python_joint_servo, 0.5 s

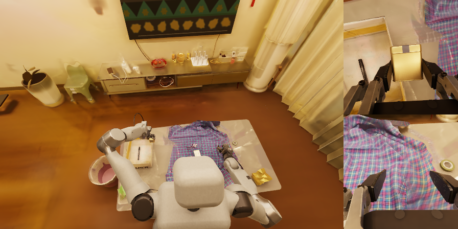R joints -71 49 17 95 48 -20 22, 529 -391 111, 78 -14 -61, -13 -99 6, 76. L joints 132 58 -56 -79 -143 27 -4, 591 258 195, 23 -15 -96, -13 -98 12, 47. Camera -117 70 1427, 62 0 -78, -4 -100 -3
right.servo_j([-1.248, 0.852, 0.302, 1.662, 0.841, -0.346, 0.386])
right.gripper.move(0.076)
left.servo_j([2.304, 1.011, -0.976, -1.377, -2.501, 0.470, -0.077])
left.gripper.move(0.047)

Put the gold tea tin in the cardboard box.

right.servo_j([-1.109, 0.880, 0.353, 1.551, 1.035, -0.522, 0.512])
left.servo_j([2.386, 1.034, -0.944, -1.253, -2.571, 0.460, -0.176])
left.gripper.move(0.001)
